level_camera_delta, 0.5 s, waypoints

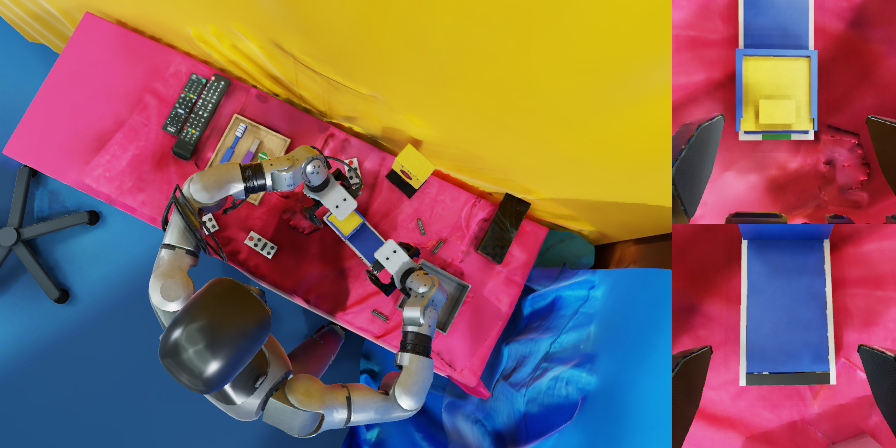R 107 1069 70, -42 80 43, 74 2 68, 82. L -2 1035 171, 31 86 -40, -74 -5 -67, 82. Camera 1131, 0 99 14, 100 0 0

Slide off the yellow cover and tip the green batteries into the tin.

R500500500500500500500 L503491509503499498500
